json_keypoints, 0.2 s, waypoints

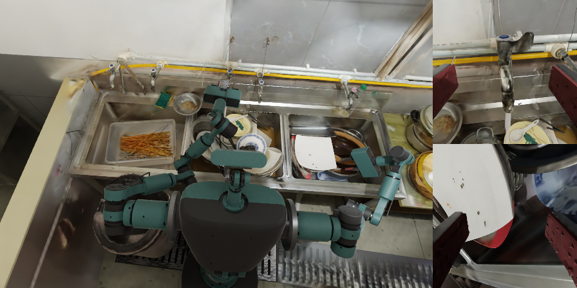R 393 -603 240, 20 54 -81, -60 -59 -54, 52. L 605 44 558, 92 -11 -36, -13 -99 -1, 62. Camera -175 50 1464, 46 2 -89, 7 -100 2
{"right": {"points": [368.7, -668.2, 338.0, 414.5, -581.8, 259.8, 371.4, -623.9, 220.9]}, "left": {"points": [494.0, 57.8, 601.3, 599.8, 3.6, 557.0, 610.1, 85.1, 558.2]}}

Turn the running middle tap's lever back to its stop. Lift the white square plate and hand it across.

{"right": {"points": [370.1, -667.6, 337.9, 415.4, -581.1, 259.8, 372.6, -622.3, 221.4]}, "left": {"points": [515.7, 41.4, 603.2, 621.8, -13.2, 560.8, 632.7, 66.9, 562.0]}}
